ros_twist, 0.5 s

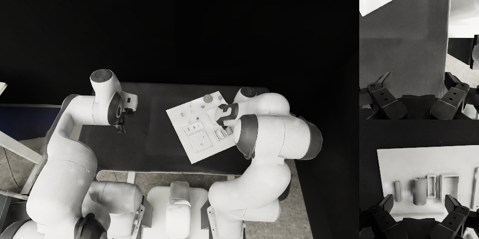R 446 -306 87, 0 0 -100, -39 92 0, 85. L 329 243 318, 1 0 -100, -100 0 -1, 85. Camera -122 -15 1177, 48 1 -88, 3 -100 1

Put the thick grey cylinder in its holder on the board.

right_twist: {linear: {x: 0.000, y: 0.001, z: 0.000}, angular: {x: 0.00, y: 0.00, z: 0.00}}
right_gripper: {position: 0.085}
left_twist: {linear: {x: 0.000, y: 0.000, z: 0.000}, angular: {x: 0.00, y: 0.00, z: 0.00}}
left_gripper: {position: 0.085}
